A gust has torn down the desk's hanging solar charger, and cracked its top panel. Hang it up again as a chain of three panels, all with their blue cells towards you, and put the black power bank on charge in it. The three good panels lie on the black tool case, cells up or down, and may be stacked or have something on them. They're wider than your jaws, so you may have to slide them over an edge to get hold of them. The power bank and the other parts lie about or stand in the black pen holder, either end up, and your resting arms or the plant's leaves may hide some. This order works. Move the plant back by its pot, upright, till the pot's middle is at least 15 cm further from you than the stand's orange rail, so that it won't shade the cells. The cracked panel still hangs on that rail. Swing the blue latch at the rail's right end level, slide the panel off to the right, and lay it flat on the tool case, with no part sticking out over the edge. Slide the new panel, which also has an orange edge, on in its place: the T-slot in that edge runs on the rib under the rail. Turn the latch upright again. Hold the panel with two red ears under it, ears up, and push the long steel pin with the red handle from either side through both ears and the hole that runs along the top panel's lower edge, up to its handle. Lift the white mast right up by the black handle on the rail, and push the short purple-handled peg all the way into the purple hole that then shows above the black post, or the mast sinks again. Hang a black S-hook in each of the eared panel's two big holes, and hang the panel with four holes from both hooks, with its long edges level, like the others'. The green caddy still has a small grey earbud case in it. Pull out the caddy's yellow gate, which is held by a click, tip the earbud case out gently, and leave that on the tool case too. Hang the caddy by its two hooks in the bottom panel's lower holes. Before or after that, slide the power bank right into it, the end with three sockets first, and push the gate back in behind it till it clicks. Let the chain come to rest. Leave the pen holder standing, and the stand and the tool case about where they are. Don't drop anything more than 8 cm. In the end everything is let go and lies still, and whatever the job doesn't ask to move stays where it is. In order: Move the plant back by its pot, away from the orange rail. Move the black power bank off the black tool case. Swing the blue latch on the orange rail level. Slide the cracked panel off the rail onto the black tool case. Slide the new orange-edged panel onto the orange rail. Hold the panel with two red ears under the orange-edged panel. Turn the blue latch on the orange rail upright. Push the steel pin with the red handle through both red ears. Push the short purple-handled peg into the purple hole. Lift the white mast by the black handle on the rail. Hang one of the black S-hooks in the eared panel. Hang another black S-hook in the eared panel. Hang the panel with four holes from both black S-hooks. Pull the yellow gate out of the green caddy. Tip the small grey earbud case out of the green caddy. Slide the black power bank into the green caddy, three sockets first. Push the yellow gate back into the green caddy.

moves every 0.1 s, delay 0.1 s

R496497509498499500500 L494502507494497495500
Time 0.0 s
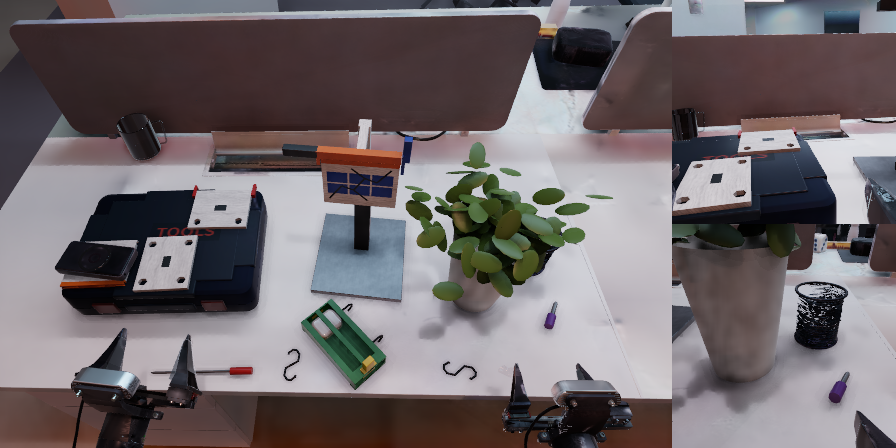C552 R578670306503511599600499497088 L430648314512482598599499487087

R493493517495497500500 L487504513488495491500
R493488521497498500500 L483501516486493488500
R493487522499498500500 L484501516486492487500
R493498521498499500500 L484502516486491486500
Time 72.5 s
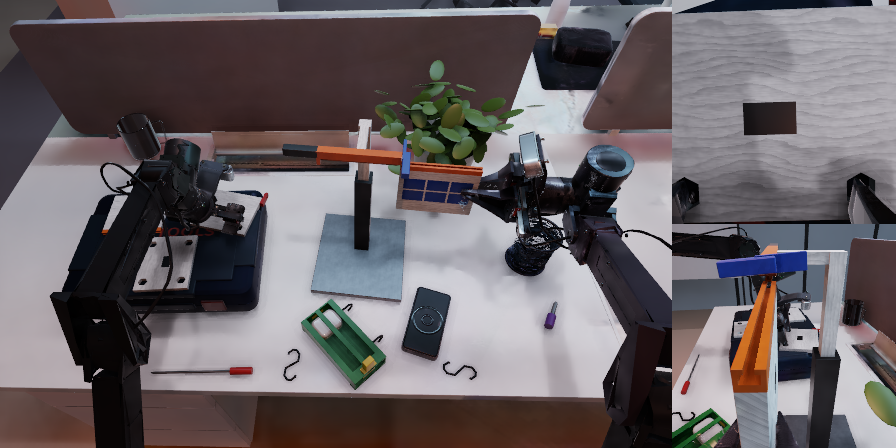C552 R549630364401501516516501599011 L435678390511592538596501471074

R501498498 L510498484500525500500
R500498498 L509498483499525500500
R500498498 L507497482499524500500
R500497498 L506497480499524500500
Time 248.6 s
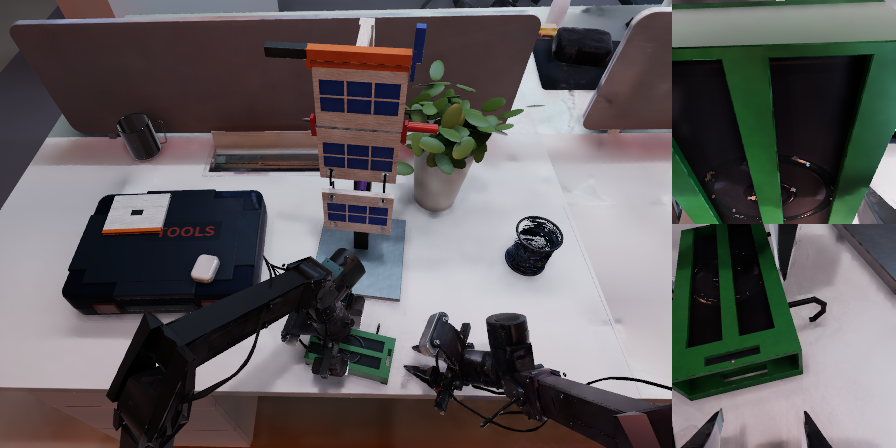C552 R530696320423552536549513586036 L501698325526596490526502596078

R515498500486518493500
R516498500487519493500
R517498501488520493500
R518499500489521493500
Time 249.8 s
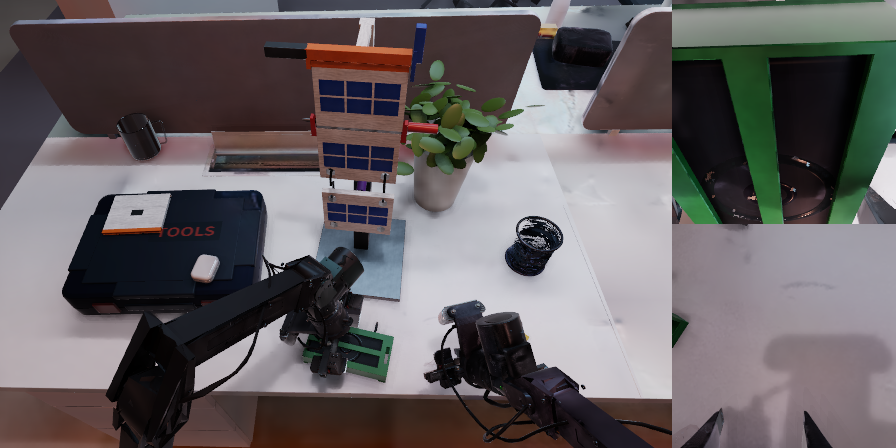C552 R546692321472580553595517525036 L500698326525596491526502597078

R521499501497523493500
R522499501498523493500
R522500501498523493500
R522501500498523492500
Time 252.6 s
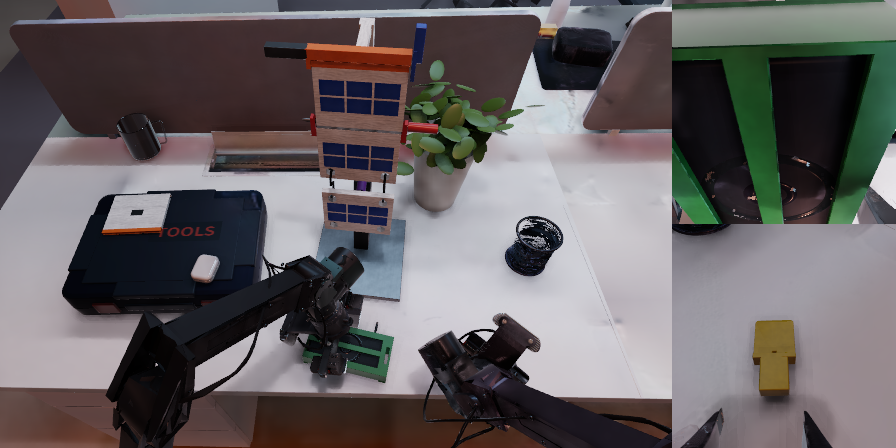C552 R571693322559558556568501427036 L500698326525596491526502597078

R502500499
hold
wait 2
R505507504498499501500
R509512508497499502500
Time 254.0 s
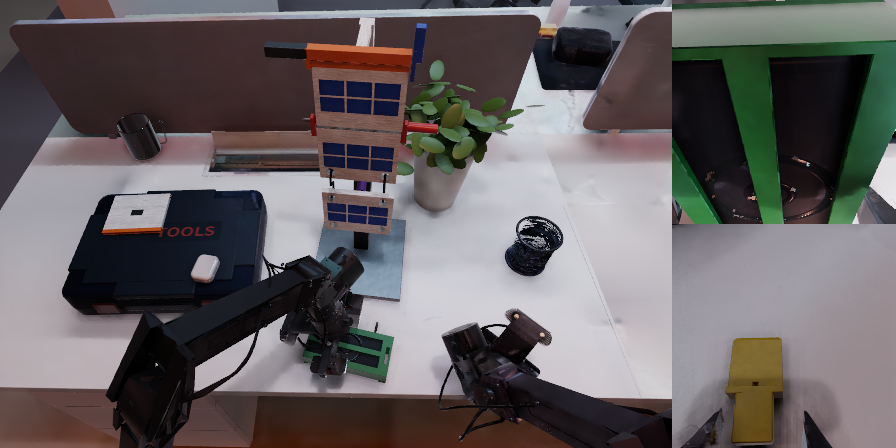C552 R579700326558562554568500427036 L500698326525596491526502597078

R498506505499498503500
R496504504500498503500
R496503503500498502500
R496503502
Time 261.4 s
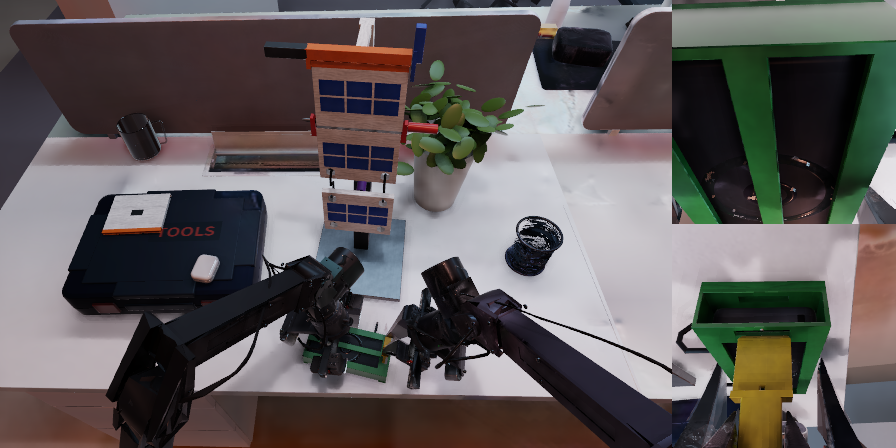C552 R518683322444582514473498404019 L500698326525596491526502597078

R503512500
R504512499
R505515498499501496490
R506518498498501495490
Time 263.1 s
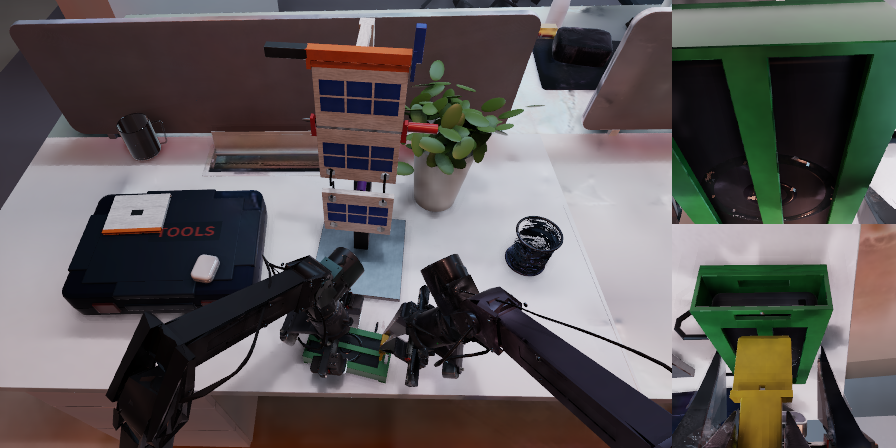C552 R517681322443581514473498404019 L501698326525596491526502596078

R508499498500501496490
R507501498500501496490
R504503500
R502504500
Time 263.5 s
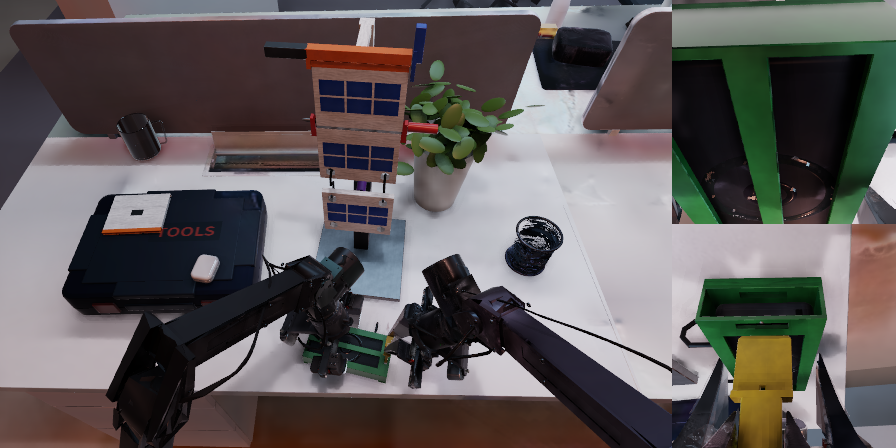C552 R519681322446583514472498404019 L501698326525596491526502596078

R502505500
R502504501
R502503501
R502502501
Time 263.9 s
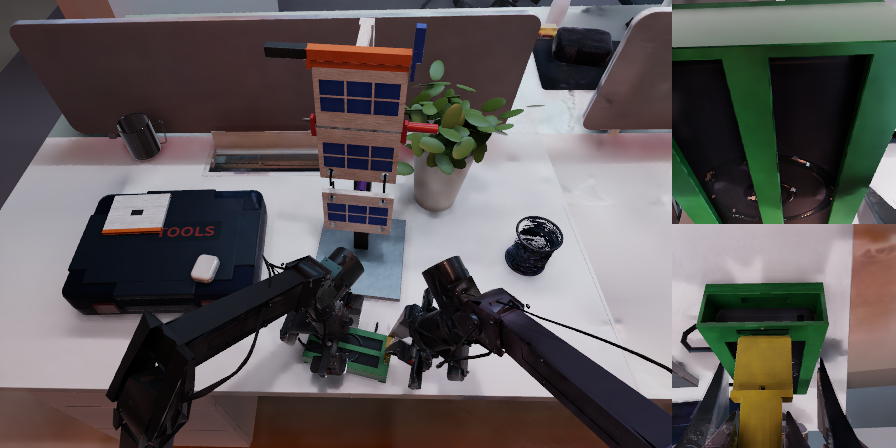C552 R519682322446583515472498404019 L501698326525596491526502596078

R502502500
R502502500
R502502500
R502502500
hold
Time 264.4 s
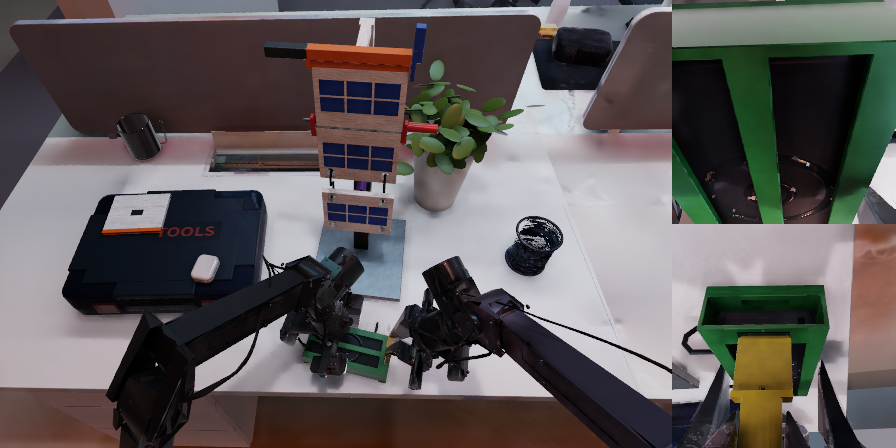C552 R520682322446583515472499404019 L501698326525596491526502596078

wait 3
R499500501
hold
R498499501
R498499502
R498500502
R499501501
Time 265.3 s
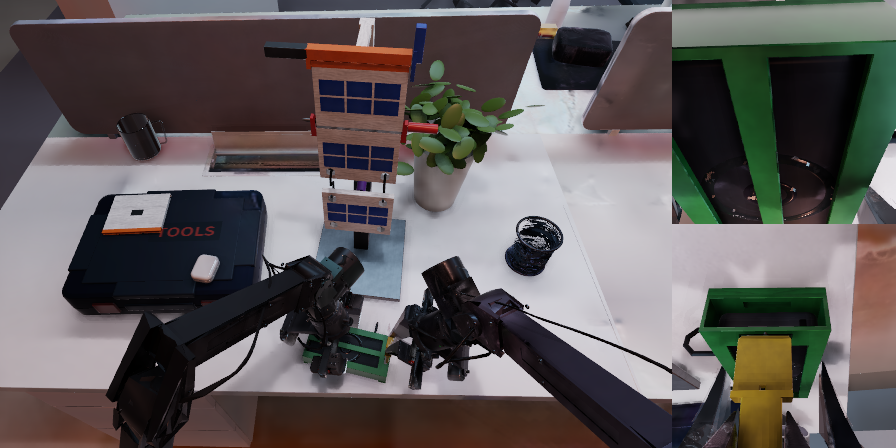C552 R520683322447583515472499404019 L500698326525596491526502596078

R499502501
R499503501
R499504500
R499504499
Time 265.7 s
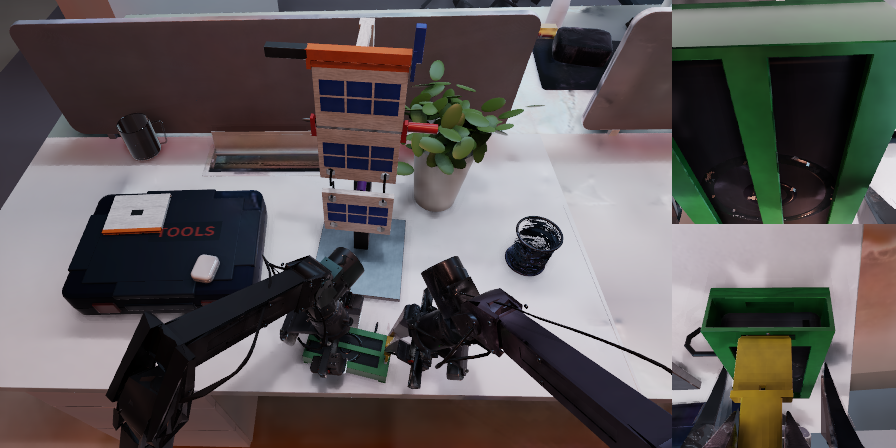C552 R520683322447583515472500404019 L500698326525596491526502596078

R500505499
R500507500
R500508500
R501509500
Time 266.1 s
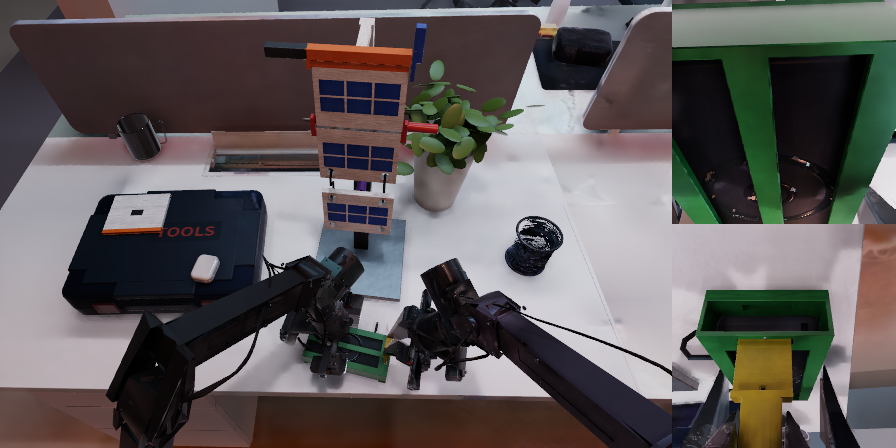C552 R519684322446583515472499404019 L500698326525596491526502596078

R501506500
R501504500
R501502500
R501502500
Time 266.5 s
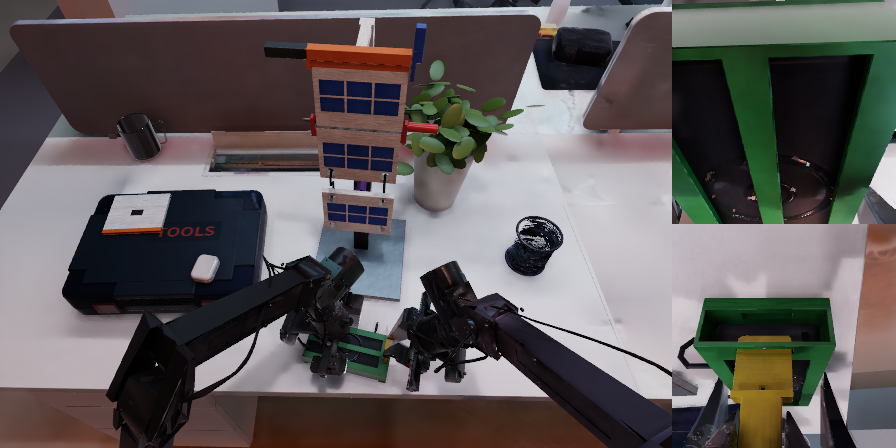C552 R519686322446583515472499404020 L500698326525596491526502596078

R501502500
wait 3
R501504500
R501507500
R500506500
R500505500
R500506500
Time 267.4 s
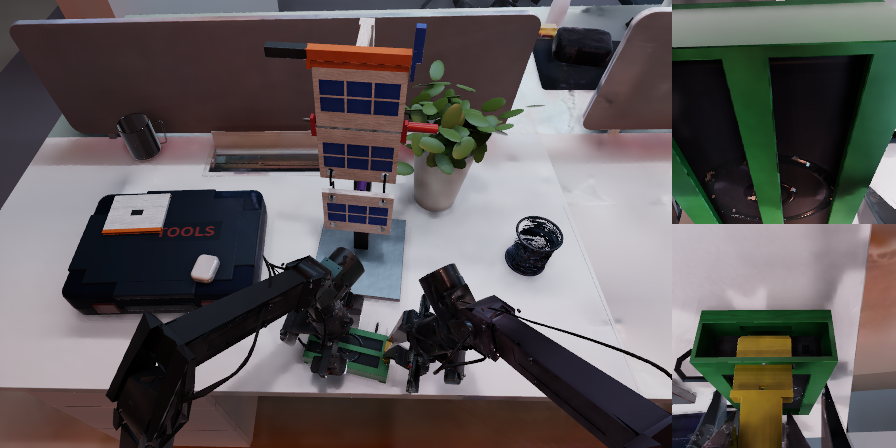C552 R519688322446583515472499404020 L501698326525596491526502596078

R500506500
R500506500
R500506500
R500505500
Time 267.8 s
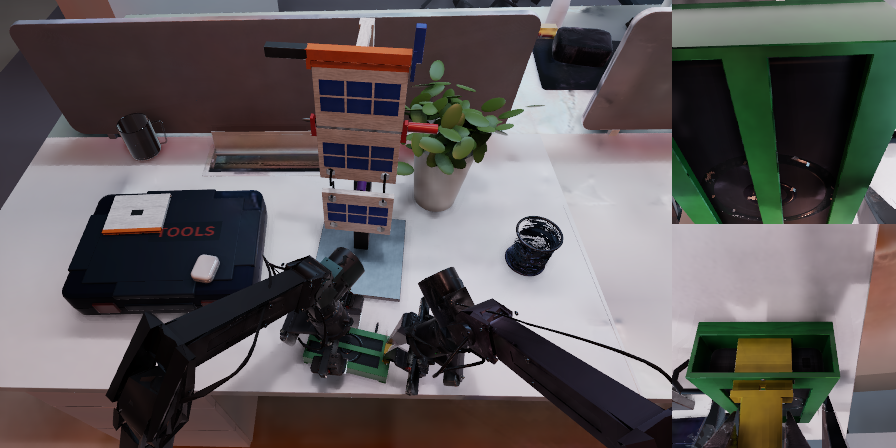C552 R519690322446583515472499404020 L501698326525596491526502596078

R500505500
R500506500
R500506500
R501506500
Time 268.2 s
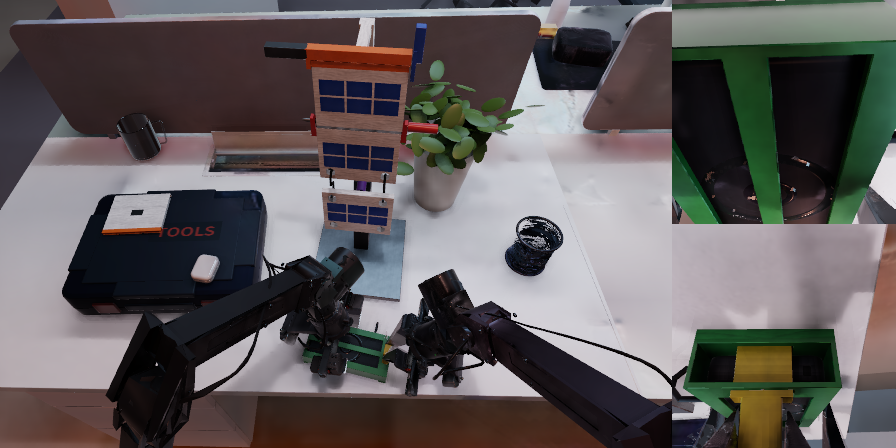C552 R519691322446583515472499404020 L500698326525596491527502596078

R500500500
R500500500500500500490
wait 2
R500501500500500500519
R500501500500500500519
R503495499500500500516
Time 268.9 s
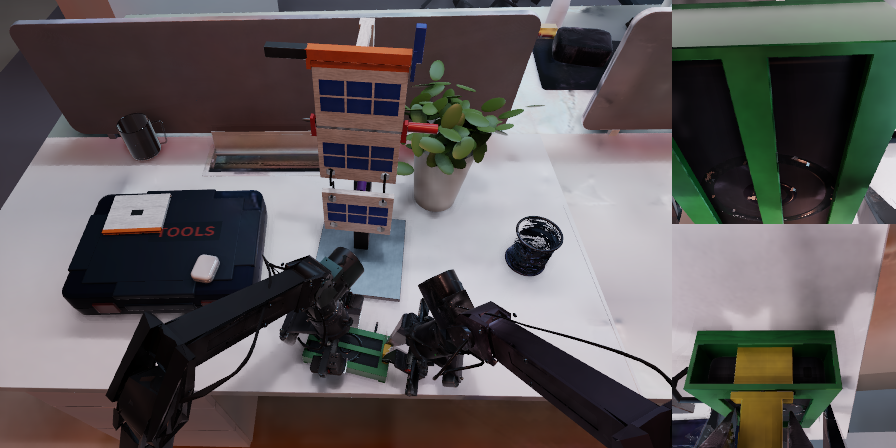C552 R519692322446583515472500404029 L500698326525596491526502596078

R505487498
R508482497
R508480498
R507481498 L500490500
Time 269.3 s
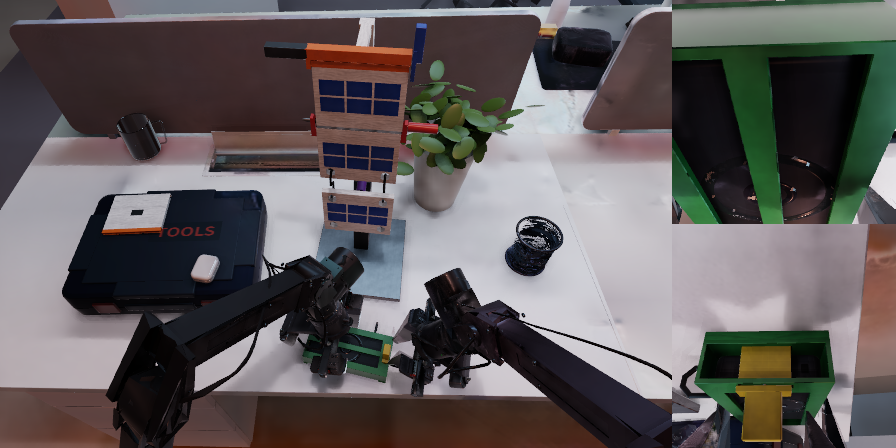C552 R522689321448584516471499404038 L500698326525596491526502597078

R507481498501499503500 L500480500502501500490
R507481501502499504500 L501477503508501499490
R507480503503499505500 L501479506515500498490
R508479507505499506500 L502483509519499496490
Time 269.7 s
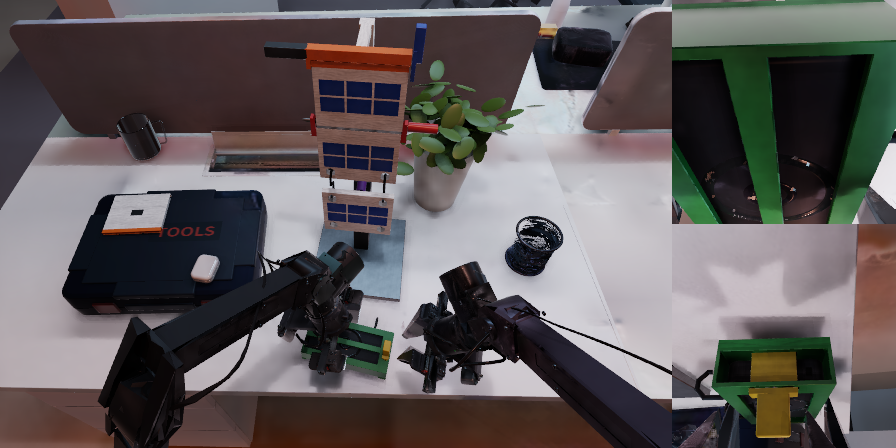C552 R526684321446583517470500405038 L500692326526597496527497596078

R508478510506500507500 L503486512522499495490
R508478512508500508500 L505486516524499495490
R507478513509499508500 L506485519525498495490
R507478514509499508500 L506484521525498494490
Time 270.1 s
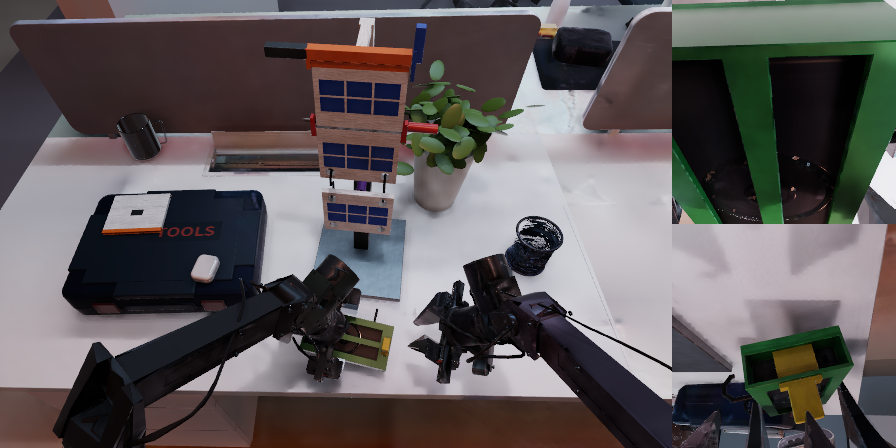C552 R531678325442578524468505405038 L500689328530594519526473593078

R508478514509499508500 L505483523525498494490
R508476514510499508500 L506482524526498494490
R507476515511499507500 L507481525526499494490
R507476515511498507500 L506480526527498494490
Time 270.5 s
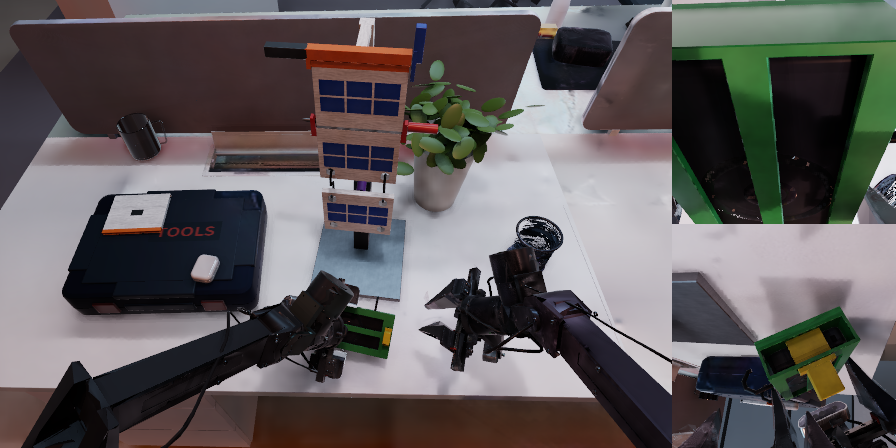C552 R535672330437571532466511407038 L501687333535584541522450583078

R508475515512498507500 L505479527528498494490
R508475514512498506500 L505478528528498493490
R507475514512498506500 L506477529528498493490
R507475514512498505500 L506475529529497493490
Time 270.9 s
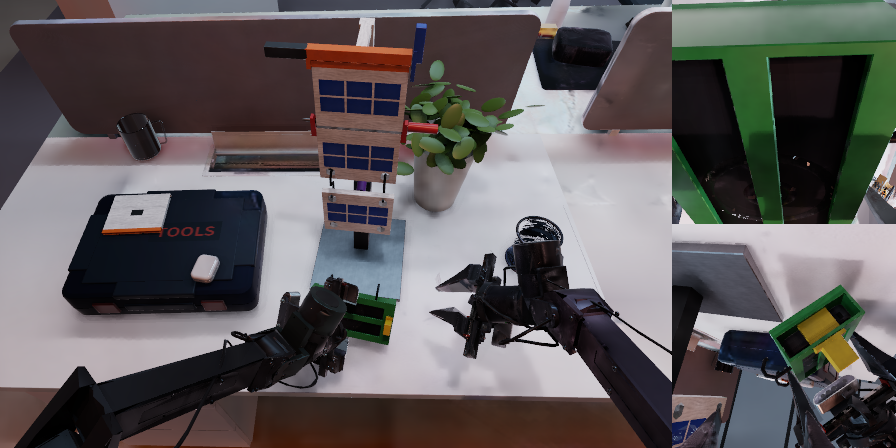C552 R540666335433563540464520409038 L502685339540568561519429567078

R508474514512497505500 L505476529529497493490
R508474514513497505500 L504478529528497493490
R508475514513497504500 L503477529528497492490
R508477514513497504500 L501475529529497492490
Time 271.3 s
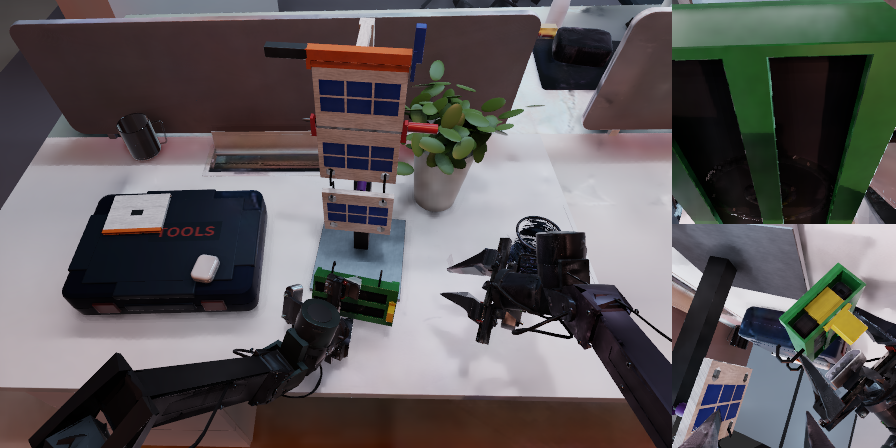C552 R544660340431555547464530412038 L504684347543547577514412546078

R508477514513497504500 L500474528529496492490
R504483508509497503500 L499474520521496494490
R502483507508497502500 L499475517519497493490
R503484508508496502500 L500477517520498493490
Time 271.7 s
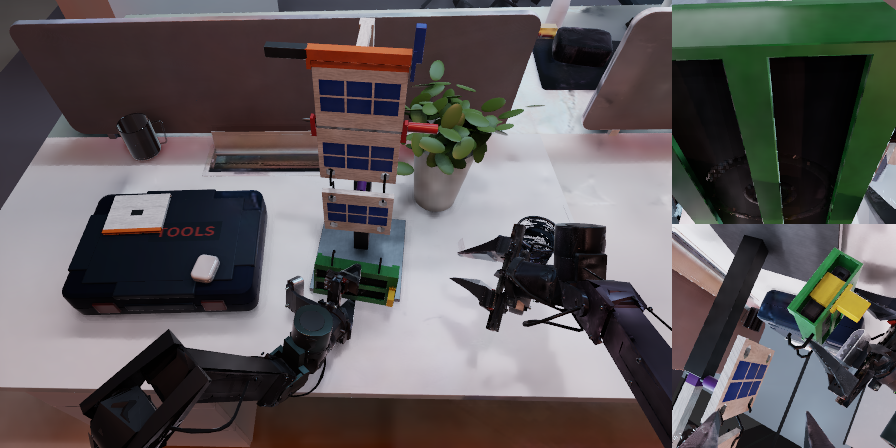C552 R548655344429548552463538415038 L505682354544526586509404525078

R504483509509497502500 L499479517520498493490
R502487505507497501500 L499476512516498494490
R499489502505497501500 L499474510515498494490
R498492501503498501500 L500476509515498494490
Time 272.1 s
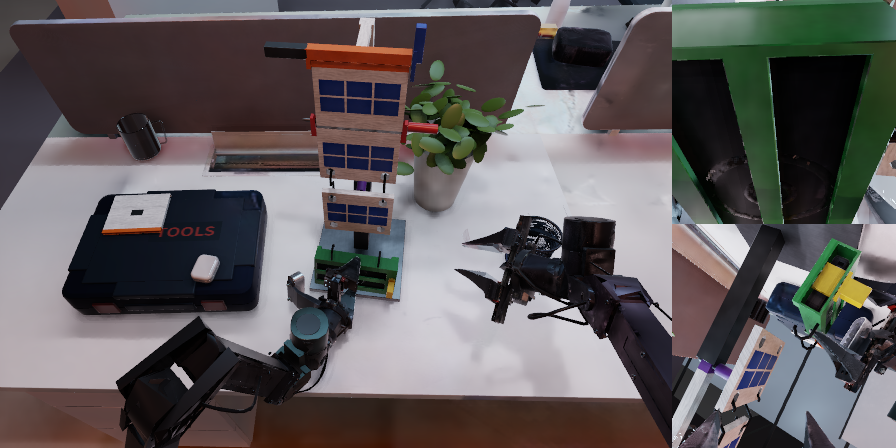C552 R550652347429545554464543417038 L505682359544513589506401512078

R498493500503498501500 L499480510515498495490
R498494500503498501500 L498480510514498495490
R498494500502498501500 L498478509515499494490
R498494500 L498478507513499494490
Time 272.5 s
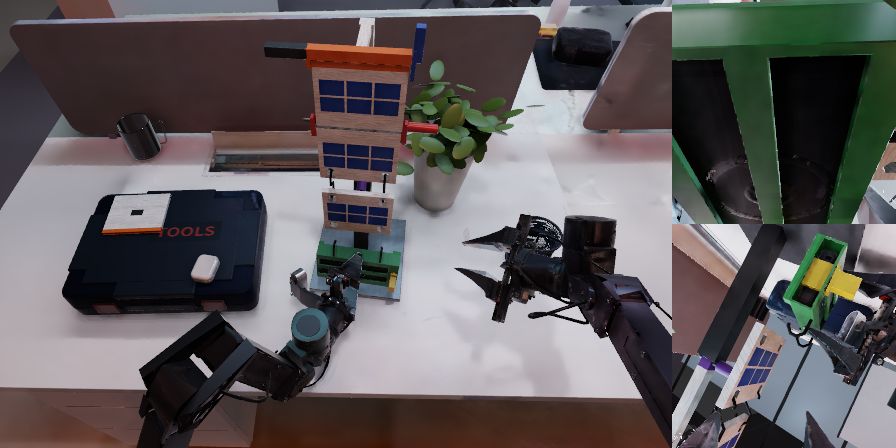C552 R549651347428544554465544417038 L506681363543504590504400502078

R499496500 L498479503510499495490
L498480500508499496490
L498481500507499496490
L498482500507499496490
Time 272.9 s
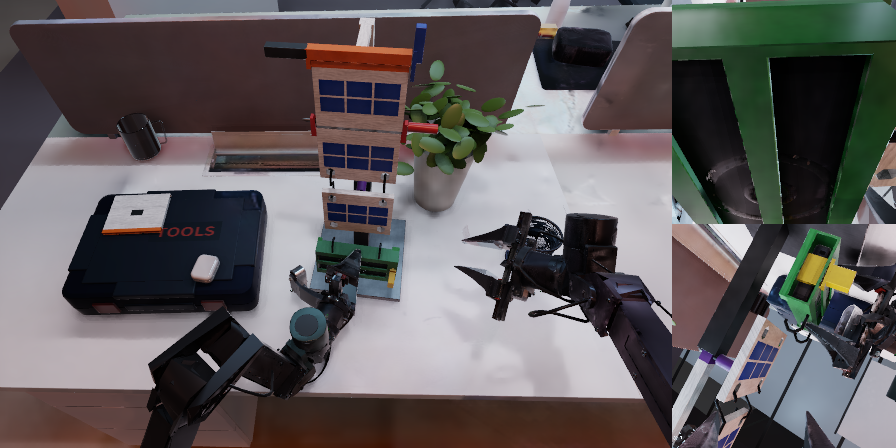C552 R549650347427543554465544417038 L506681364543499590503400498078

L498482500507499496490
L498485500506499496490
L498491500504499497490
L499496500
